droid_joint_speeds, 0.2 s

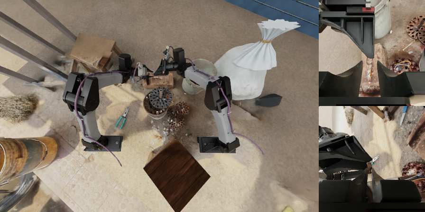R joints 28 153 121 -1 -47 40, 487 44 299, 16 92 -37, 35 -40 -84, 8. L joints -18 135 85 19 63 52, 482 72 298, 10 -97 -24, -92 0 -40, 30. Camera 97 12 884, 24 0 -97, 1 -100 0

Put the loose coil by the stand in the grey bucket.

[0.00, 0.00, 0.00, 0.00, 0.00, 0.00, 1.00, -0.01, 0.00, 0.00, 0.02, -0.01, -0.01, 0.65]
